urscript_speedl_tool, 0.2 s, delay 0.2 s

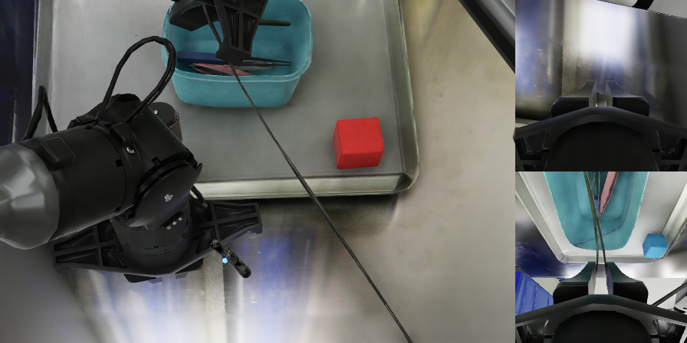R -43 589 407, -56 83 4, -1 3 -100, 13. L -62 686 206, 1 100 0, -98 1 -21, 11. Camera 713, 2 92 39, 100 -3 0

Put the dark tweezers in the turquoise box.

speedl(in_tool([0.054, -0.001, 0.080, -0.09, 0.18, 0.00]), a=5) # right
rq_move(255) # right
speedl(in_tool([0.006, 0.005, 0.032, -0.02, 0.00, 0.01]), a=5) # left
rq_move(242) # left
